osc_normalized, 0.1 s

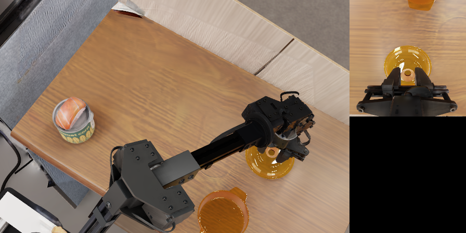R 401 -148 32, -2 0 -100, -9 100 0, 23. Camera 65 -177 845, 33 23 -92, 58 -81 0

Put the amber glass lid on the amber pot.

[-0.020, 0.009, -0.033, 0.022, 0.046, -0.001, 1.00]
